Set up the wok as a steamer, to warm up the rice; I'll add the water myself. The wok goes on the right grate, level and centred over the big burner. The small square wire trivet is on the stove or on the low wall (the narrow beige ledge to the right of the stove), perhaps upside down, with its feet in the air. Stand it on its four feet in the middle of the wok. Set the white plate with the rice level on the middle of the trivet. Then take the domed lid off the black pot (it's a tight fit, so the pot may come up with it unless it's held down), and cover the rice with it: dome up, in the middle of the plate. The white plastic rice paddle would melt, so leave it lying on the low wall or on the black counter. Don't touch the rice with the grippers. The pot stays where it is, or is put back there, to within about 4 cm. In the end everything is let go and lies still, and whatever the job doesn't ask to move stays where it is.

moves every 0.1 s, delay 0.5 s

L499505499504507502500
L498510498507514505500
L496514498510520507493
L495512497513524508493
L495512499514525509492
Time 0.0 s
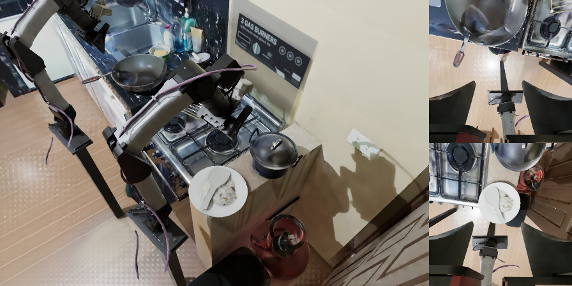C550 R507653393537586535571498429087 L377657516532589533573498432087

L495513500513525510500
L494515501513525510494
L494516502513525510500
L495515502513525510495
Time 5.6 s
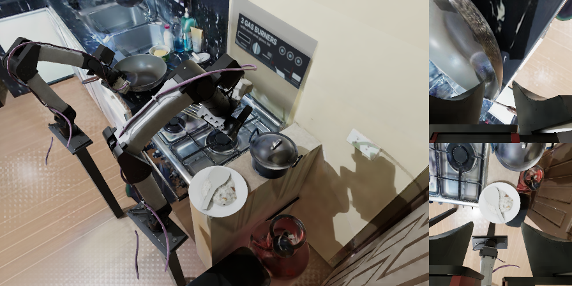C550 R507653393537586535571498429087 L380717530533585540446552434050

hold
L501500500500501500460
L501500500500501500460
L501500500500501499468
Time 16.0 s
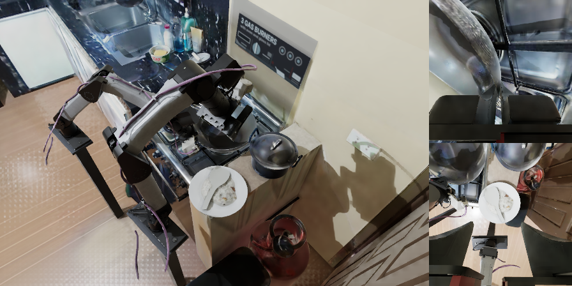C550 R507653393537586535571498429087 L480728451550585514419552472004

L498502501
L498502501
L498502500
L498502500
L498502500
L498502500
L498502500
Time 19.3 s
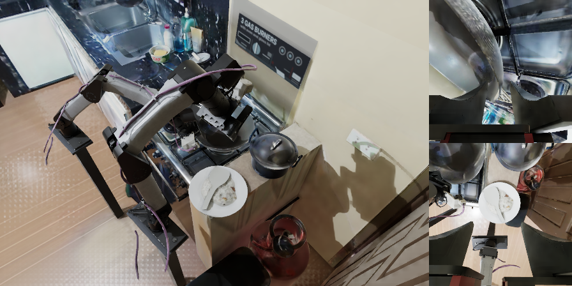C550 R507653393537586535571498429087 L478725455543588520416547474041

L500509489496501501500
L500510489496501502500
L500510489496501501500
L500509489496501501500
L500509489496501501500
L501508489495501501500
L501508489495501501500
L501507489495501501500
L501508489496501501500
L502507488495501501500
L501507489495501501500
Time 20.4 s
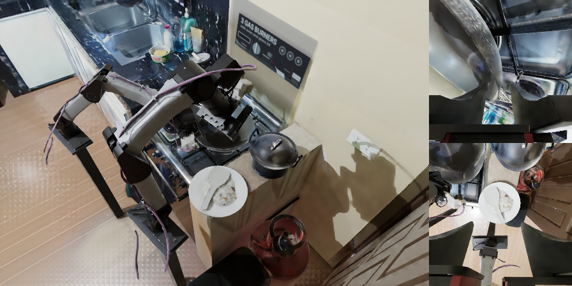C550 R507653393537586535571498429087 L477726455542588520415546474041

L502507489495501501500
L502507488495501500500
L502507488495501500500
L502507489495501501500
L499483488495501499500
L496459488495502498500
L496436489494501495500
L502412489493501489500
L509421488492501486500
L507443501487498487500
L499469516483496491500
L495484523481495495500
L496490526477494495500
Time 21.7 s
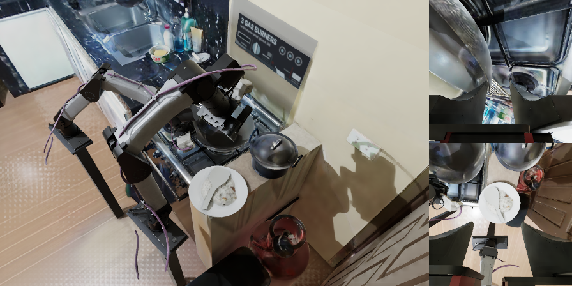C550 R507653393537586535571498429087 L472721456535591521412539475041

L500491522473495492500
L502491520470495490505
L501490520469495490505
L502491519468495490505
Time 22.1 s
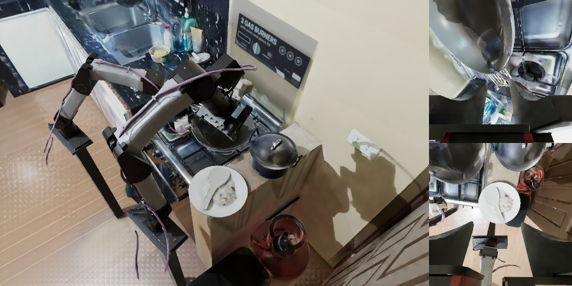C550 R507653393537586535571498429087 L472706462543589518417547469041

L503492517468495490500
L504490503475498491500
L507492502475499491500
L509497506473498491500
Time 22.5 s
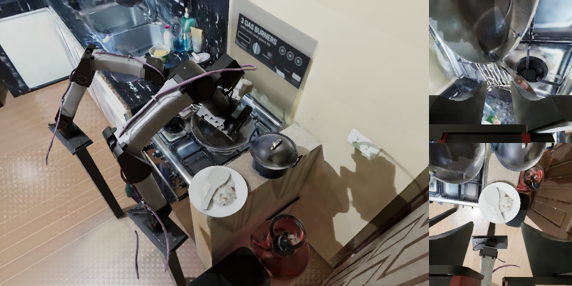C550 R507653393537586535571498429087 L470708480546589504424542450046

L510496502476499492500
L511495512476498492500
L515492515475498490500
L515491507478499490500
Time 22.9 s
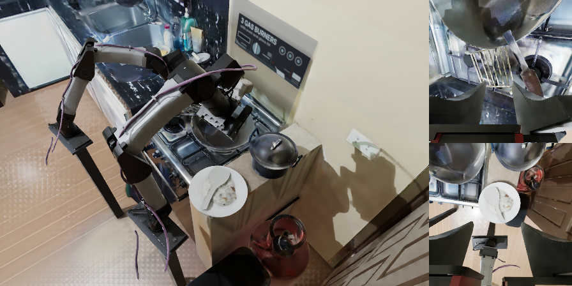C550 R507653393537586535571498429087 L469709491551586493431536437048

L512493512476498490505
L513496515473498490505
L514496507477499491500
L516508504479499492500
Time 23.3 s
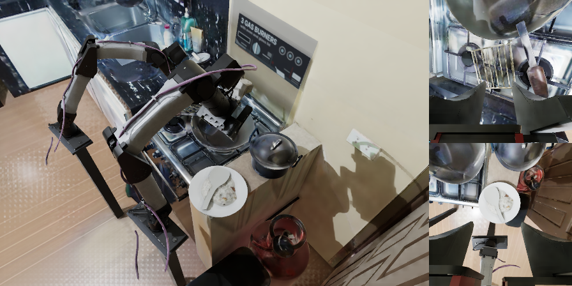C550 R507653393537586535571498429087 L469709499557580482437529428048

L523515499480500492500
L524514493482502493500
L524519483485503495500
L526517479488504495500
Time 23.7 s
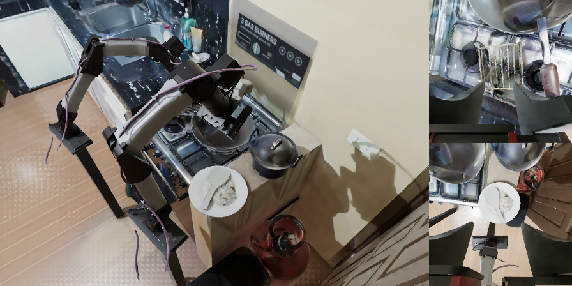C550 R507653393537586535571498429087 L469709509563573474444520420052

L527514475490504495500
L526515475491505496500
L524513475492505496500
L522510478492504496500
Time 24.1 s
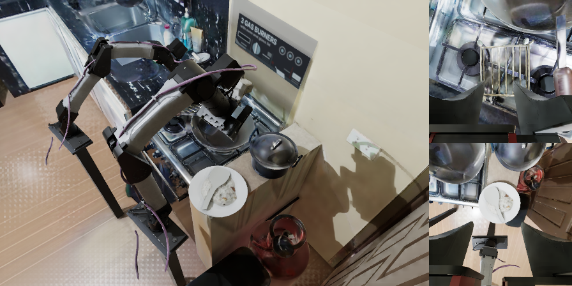C550 R507653393537586535571498429087 L473718513567567467447511416052

L519507481492503496500
L518504483493503496500
L516502483493504496500
L515500484493504497500
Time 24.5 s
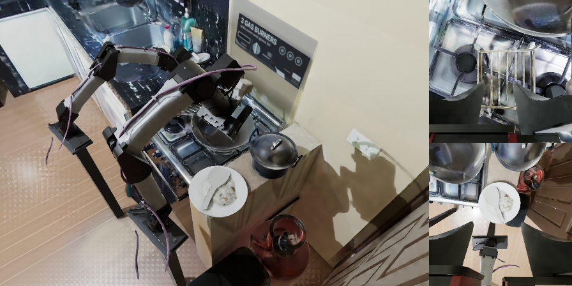C550 R507653393537586535571498429087 L478725511567566466447510416052

L513497484493504496500
L511495484493503496500
L508498484493503497500
L505501483492503499500
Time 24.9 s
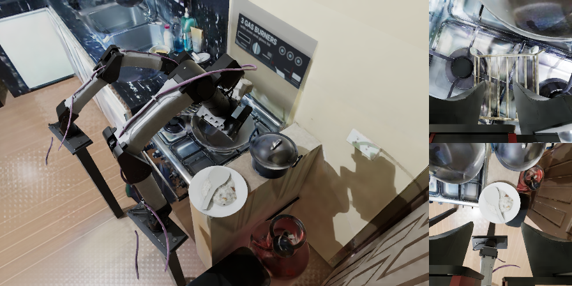C550 R507653393537586535571498429087 L481730510567565465447510416052

L502504482492503500500
L502505482492503500500
L502505482492503500500
L503502483492503500500
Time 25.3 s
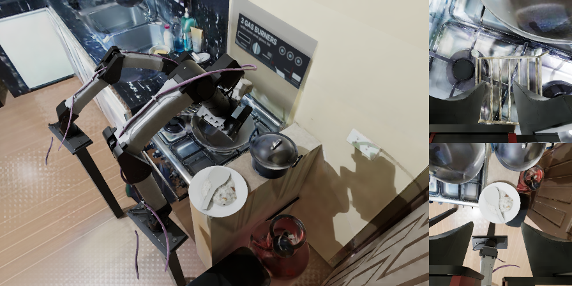C550 R507653393537586535571498429087 L482730510569564466448511416052

L504501484492504499500
L504501484492504499500
L505500484493503498500
L506500484493503498500
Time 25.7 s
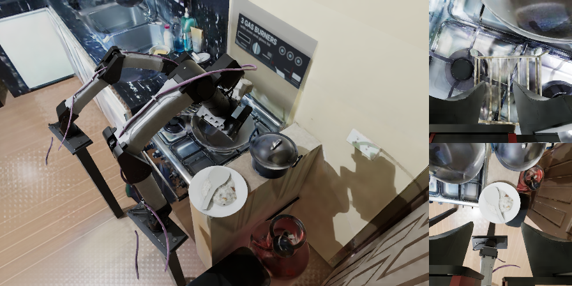C550 R507653393537586535571498429087 L481731510568565466448510415052

L505500484493504498500
L505500484493504499500
L505500484493503499500
L506499485493503498500
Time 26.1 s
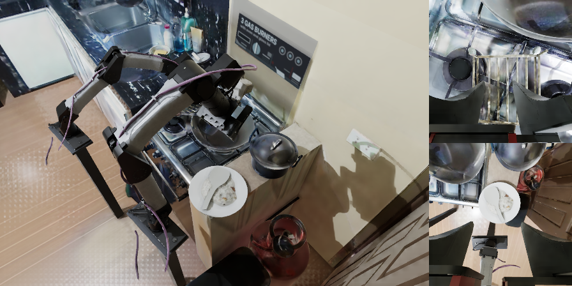C550 R507653393537586535571498429087 L481731510567565465448509415052

L506499485493503498500
L506499485493503498500
L506499485493503498500
L507504480491504499500
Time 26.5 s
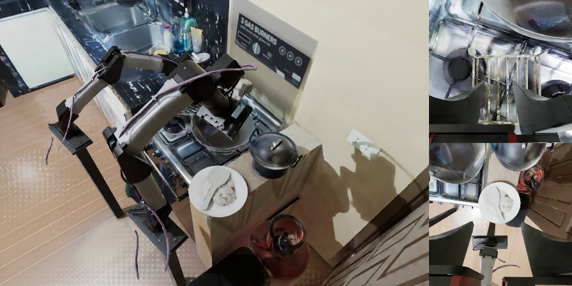C550 R507653393537586535571498429087 L481731510567565465448509415052

L507510474489505500500
L508508475489504499500
L509501477490504498500
L509497480490503497500
L507500481490503498500
L505504483491503499500
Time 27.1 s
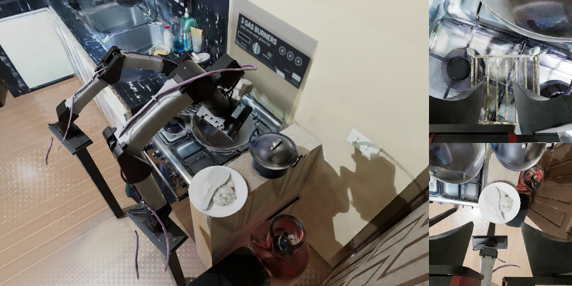C550 R507653393537586535571498429087 L481732509567565464447507415052

L504509484491503500500
L503511484492503500500
L503510485493503500500
L504505486493503499500
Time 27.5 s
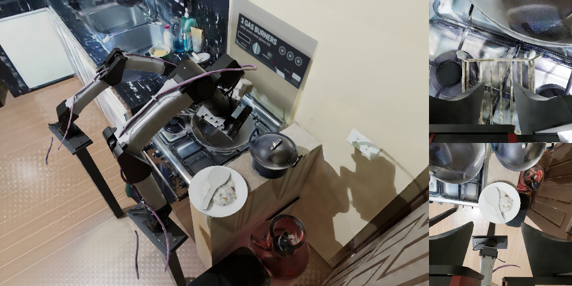C550 R507653393537586535571498429087 L481734506566564461447503415052

L505503486494503499500
L505502486494503499500
L505494490495503497500
L506486494495502496500
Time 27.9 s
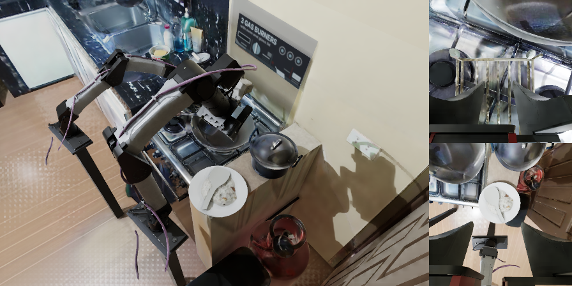C550 R507653393537586535571498429087 L481738505565564459447499415052

L506487494495502496500
L506487493495502496500
L507487492496503496500
L507487492496503496500
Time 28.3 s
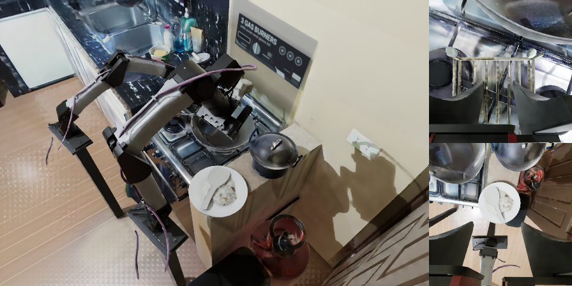C550 R507653393537586535571498429087 L481739505565564459447498415052

L507487492496503496500
L507487492496503496500
L507487492496503496500
L507487492496503496500
L507487492496503496500
L506489493496502496500
L504493495497501497500
L502496497
L501498498
L500498498
L500499498
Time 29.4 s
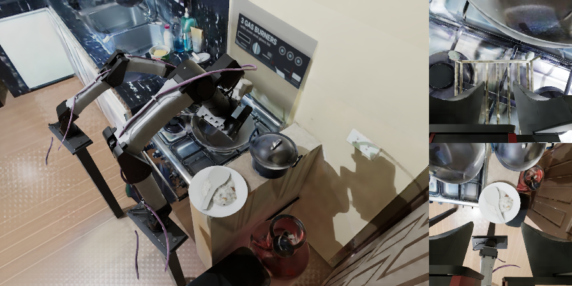C550 R507653393537586535571498429087 L482736504566562456446498416052

L500499498
L500499498
L500499498
L500499498
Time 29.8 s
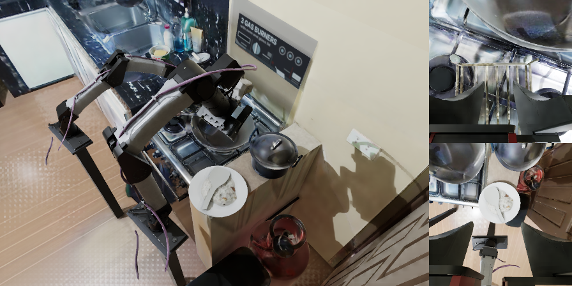C550 R507653393537586535571498429087 L482736503566560455446497416052

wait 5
L498500499
L498500499
hold
L499498499
L499498500
L499498500
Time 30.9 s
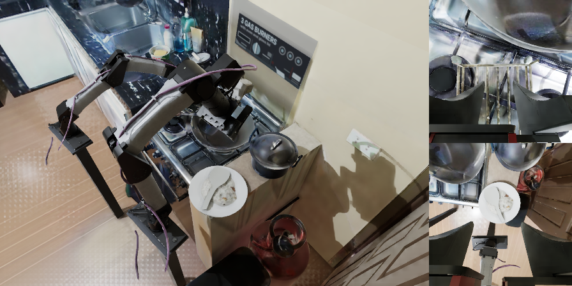C550 R507653393537586535571498429087 L483736503567560455446497416052

L500497500
L500497500
L499502500501500502500
L498506501502500503500
L499506502503500502500
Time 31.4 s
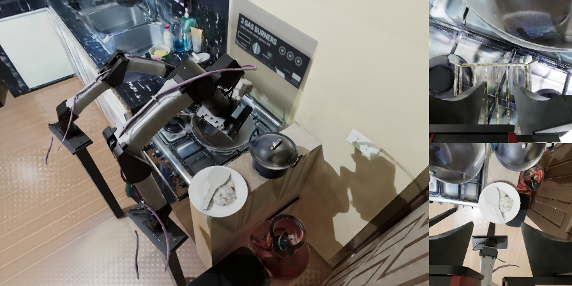C550 R507653393537586535571498429087 L482736503566560455446497416052

L500507503504500502500
L500510504505499503500
L499513504505499503500
L500512503505500503500
L500512502504500502460
L500511502504500502460
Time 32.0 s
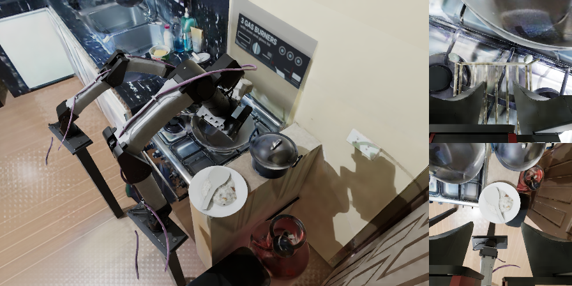C550 R507653393537586535571498429087 L481737503565561455446495416052

L500510501503500502460
L501510501503500502460
L501510501503500502460
L501510502503500501490
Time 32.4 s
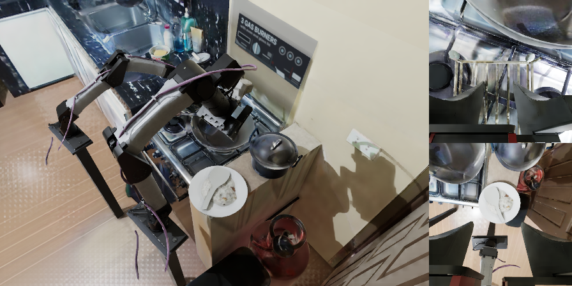C550 R507653393537586535571498429087 L481737503565562456447496415048

L501510501503500501490
L501507503504500501490
L500504505503500501490
L500505504503500501490
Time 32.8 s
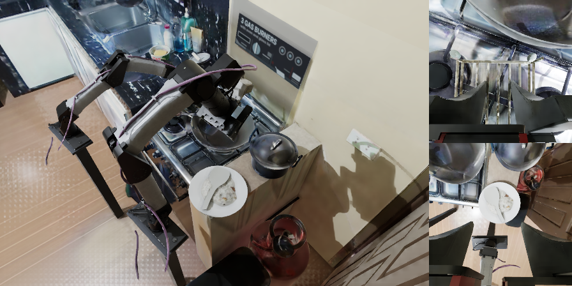C550 R507653393537586535571498429087 L481738503565563456447496415045

L500504504503500501490
L500504504503500501490
L500504504503500501490
L500504504503500501490
L500504504503500501490
L501504504503500501490
L501504504503500500490
L501505503
L501505502
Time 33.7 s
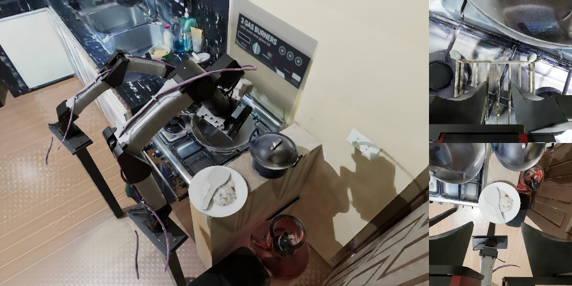C550 R507653393537586535571498429087 L481738503565563457447496415045

L501505502
L501505501
L501505501
L496492506502499499490
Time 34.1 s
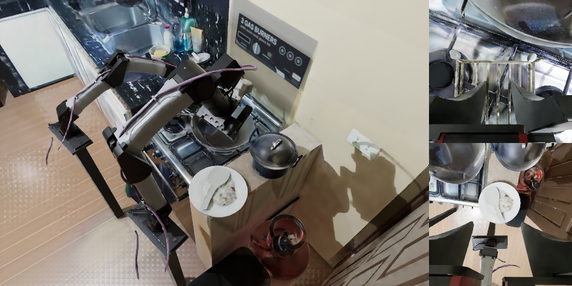C550 R507653393537586535571498429087 L481737504564564458447497415045

L492478512502499498490
L490470513503499498490
R492502513507500502500 L484459515502499497490
R484504525515501505500 L483448517501498496490
R478507533520502508495 L484436512497497494490
R475507535521503510495 L487430506493496492490
R478506528518503510500 L490439499491497493490
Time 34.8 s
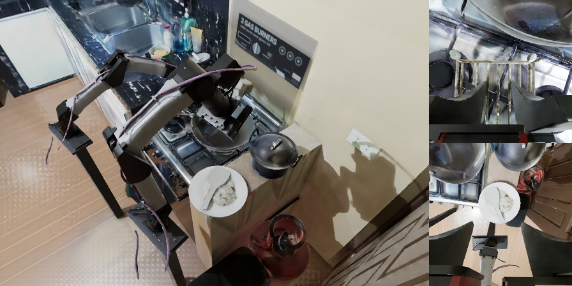C550 R507653393537586535571498429087 L480737504564564458447497415045

R478509531519503512500 L490441492485495494490
R477510535521503513500 L489442488480494495490
R479507526516502512500 L491452490483495496490
R477507526516503513494 L495451491482494495490
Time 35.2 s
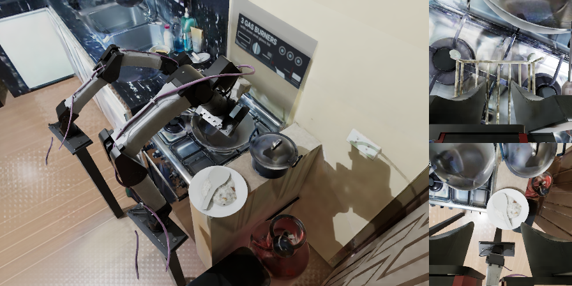C550 R505655400536582545570508429085 L474729509564565459449496414045

R479507532519503512494 L496451489479493495490
R474510537522503514494 L498451487475492495490
R472512537522503517500 L497449487473491495490
R471513536522503518495 L497450487471492496490
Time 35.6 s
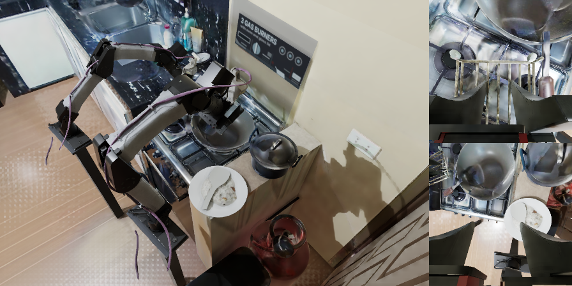C550 R500659410531575559567526431083 L472717508568559456454487412045

R472513536522503519500 L496451485470492498490
R472513535521504519495 L496454485469492498490
R473513534521504519500 L495455484469492499490
R475517532519504520495 L494458484469493501490
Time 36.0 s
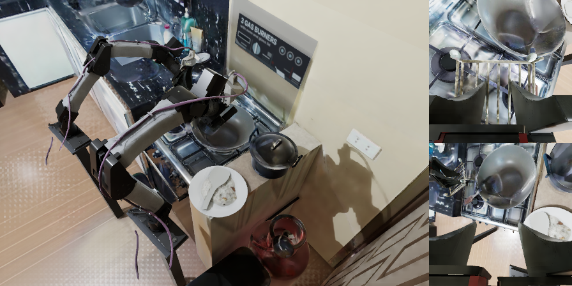C550 R496662421527563573564545437076 L472710507574549453461474412045

R479521531516504520500 L494459485469494502490
R485519522510504517500 L493465487475496503490
R487521524510505517500 L493466486474496503490
R488519528514506515500 L496464485474495501490
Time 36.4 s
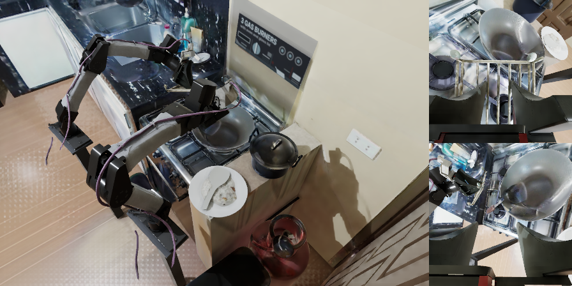C550 R488667436522542588556569454069 L475701505582531452468454417045

R485522532516507516494 L497461482471495501490
R486528532515507518494 L498461479469495503490
R488528533514507519494 L499463480469494504490
R490528533514508519500 L502464482469493504490
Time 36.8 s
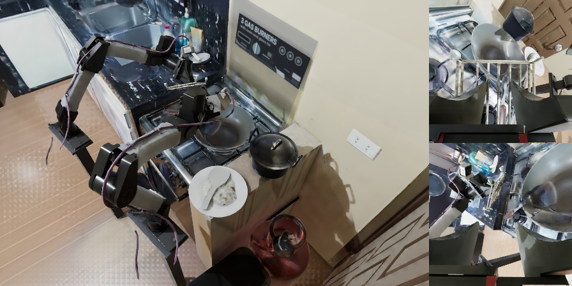C550 R482670445517528594546582467066 L477696503585520452473438426045

R490525533516508519495 L503463486469492503490
R491523534516508518500 L503462491469490503490
R498520522509507514500 L501469495477492503490
R505508512504506509500 L502469493477492502490
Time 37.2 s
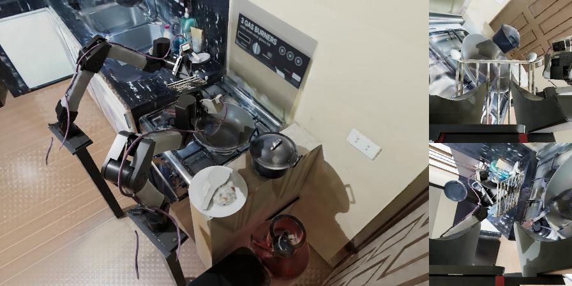C550 R475673457516507598537592488060 L478691501589506454474424440045

R509486506506505504500 L503465490478491498490
R508482505506504502500 L504467481476491498490
R506485505505503501500 L505471476477491498490
R505487504504502501500 L504473478480492499490
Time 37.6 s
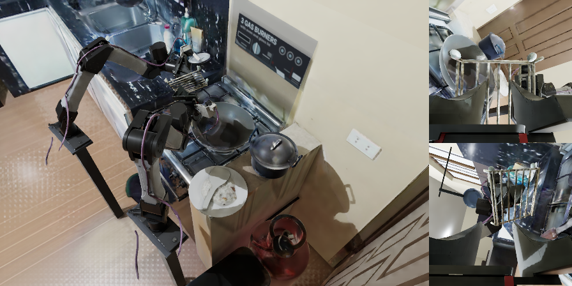C550 R468683470519491598521598505055 L479686496592497460481409464045

R506493501502502501500 L502474489486493498490
R506497499501503501500 L499473500492494497490
R507500498 L497472503496495496490
R506500498 L495476505498496496490
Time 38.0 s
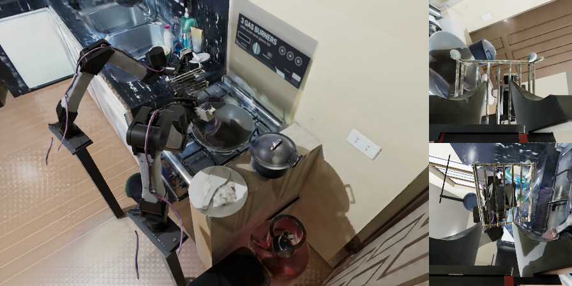C550 R469683471522490597518598506055 L481683490594490468483403481045

R506500499 L495480505498497496490
R506501499 L495483505498497497490
R506501499 L495487506498497498490
R506501499 L495490507498497499490
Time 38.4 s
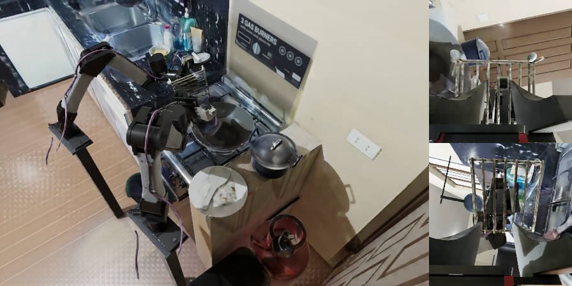C550 R469683471523490597517598506055 L483683486595489472486402490045

R506501499 L495490507498497499490
R505501499 L495489507498497498490
R504502499 L495489507498497498490
R503503499 L496489506498497498490
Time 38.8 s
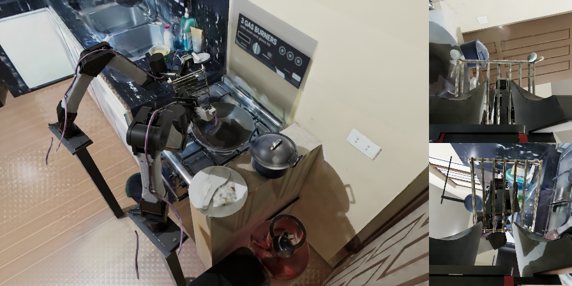C550 R469682471523489597517598507055 L483683486595488473485402491045

R502503499 L496490506499497499490
R502503499 L496490506499497499490
R502503499 L495490506499497498490
R502503499 L495489506499497498490
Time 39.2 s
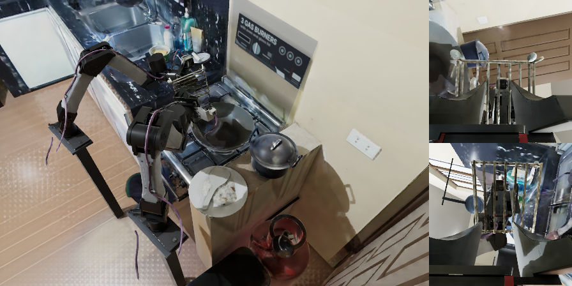C550 R470682470524489596517598507055 L483683487596488473485401491045

R501503499 L496489506499497498490
R500503500 L496489506499497498490
R499502500 L496489506499497498490
L496489506499497498490
L496489506499497498490
L496489506499497498490
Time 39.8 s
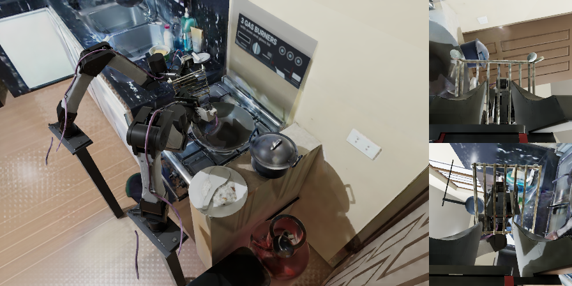C550 R471682470525489596517598507055 L483683487596488473486401491045

L496488505499498498490
L496487504
L497487501
L497488499
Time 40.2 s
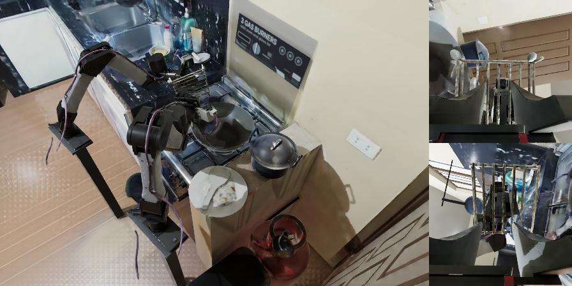C550 R471682470525489596517598507055 L483683487596489473486401491045

L498489499
L498489499
R500506501498500500500 L500489493
R500512502496500501500 L502489487500502498490
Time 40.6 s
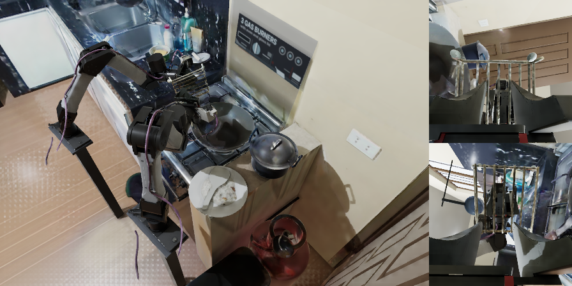C550 R471682470525489596517598507055 L483683489596488476486401492045

R500512502497500501500 L503489483500503498490
R500510501497500501500 L503489480501504498490
R499507501 L504490478501505498490
R499503501 L504489478501505498490
R499503501 L504489478500505498490
R499503501 L504489477500505498490
